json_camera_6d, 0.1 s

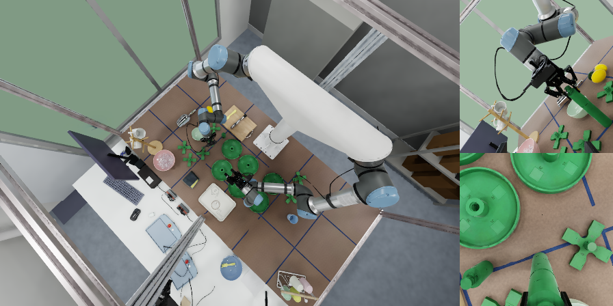R -180 -120 1351, -1 17 99, -89 44 -9, 41. L -14 140 1165, -71 -65 26, 53 -25 81, 88. Camera 1503, 0 -17 -98
{"right": {"position": [-0.180, -0.120, 1.351], "rotation": [0.451, 0.880, -0.150, -0.892, 0.443, -0.085], "gripper": 0.041}, "left": {"position": [-0.014, 0.140, 1.165], "rotation": [0.464, -0.716, -0.521, 0.528, -0.248, 0.812], "gripper": 0.088}}

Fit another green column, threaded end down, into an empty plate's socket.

{"right": {"position": [-0.179, -0.124, 1.324], "rotation": [0.452, 0.879, -0.153, -0.892, 0.444, -0.085], "gripper": 0.001}, "left": {"position": [-0.014, 0.139, 1.165], "rotation": [0.465, -0.716, -0.521, 0.528, -0.248, 0.812], "gripper": 0.088}}
